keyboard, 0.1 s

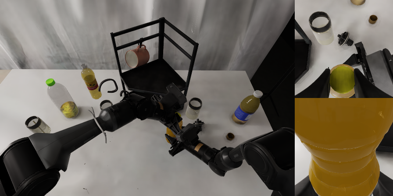R 92 657 327, -59 38 71, 77 0 64, 60. L 91 523 324, 58 75 31, 45 1 -89, 32. Camera 717, -2 79 62, 100 3 0

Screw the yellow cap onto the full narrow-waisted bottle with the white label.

R> a1 q4 x40 L> e4 x3
